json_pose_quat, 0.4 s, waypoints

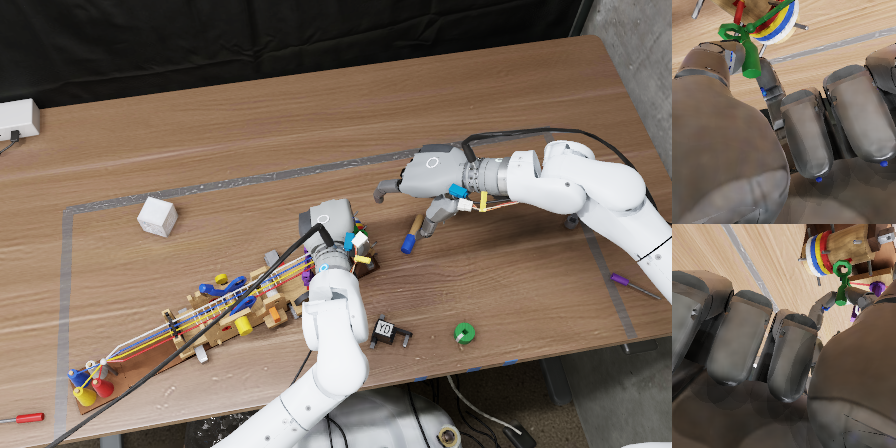R 527 -132 195, 7 12 -99, -83 -54 -12, 77, tips -73 -118 233, -71 -211 234, -30 -145 134, -9 -147 131, 10 -153 122. L 543 -54 132, 20 -27 -94, 92 38 9, 9, tips -56 158 220, -56 177 222, -30 153 127, -9 155 123, 10 161 115. Camera 47 80 1131, 46 -9 -88, -19 -98 0
{"right": {"position": [0.527, -0.132, 0.195], "rotation": [0.068, -0.877, 0.475, -0.003], "gripper": 0.077, "thumb": [-0.073, -0.118, 0.233], "index": [-0.071, -0.211, 0.234], "middle": [-0.030, -0.145, 0.134], "ring": [-0.009, -0.147, 0.131], "little": [0.010, -0.153, 0.122]}, "left": {"position": [0.543, -0.054, 0.132], "rotation": [0.160, 0.554, 0.815, -0.056], "gripper": 0.009, "thumb": [-0.056, 0.158, 0.220], "index": [-0.056, 0.177, 0.222], "middle": [-0.030, 0.153, 0.127], "ring": [-0.009, 0.155, 0.123], "little": [0.010, 0.161, 0.115]}}

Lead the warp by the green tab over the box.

{"right": {"rotation": [0.067, -0.877, 0.475, -0.002], "gripper": 0.080, "thumb": [-0.073, -0.119, 0.234], "ring": [-0.009, -0.147, 0.130]}, "left": {"position": [0.543, -0.053, 0.125], "rotation": [0.158, 0.554, 0.816, -0.058], "gripper": 0.000}}
